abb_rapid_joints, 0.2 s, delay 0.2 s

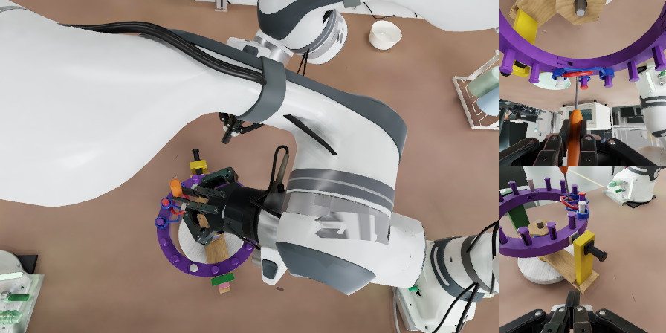R joints 15 30 31 -109 38 119 -125, 302 -7 154, -61 43 -66, 57 82 1, 3. L joints -57 42 -44 -82 40 53 11, 129 74 255, 34 79 -51, -92 39 0, 16. Camera -3 7 706, 38 -11 -92, -4 -99 10
T_ROB_R: MoveAbsJ [15.4,29.6,30.8,-109.0,37.9,119.1,-124.8], vmax, fine, tool0;
T_ROB_R: g_MoveTo 2.8;
T_ROB_L: MoveAbsJ [-57.3,42.4,-43.8,-81.5,40.0,52.6,10.6], vmax, fine, tool0;
T_ROB_L: g_MoveTo 15.6;

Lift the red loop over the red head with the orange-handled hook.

T_ROB_R: g_MoveTo 2.5;
T_ROB_L: MoveAbsJ [-59.1,44.7,-42.9,-78.5,40.2,51.9,9.8], vmax, fine, tool0;
T_ROB_L: g_MoveTo 0.4;
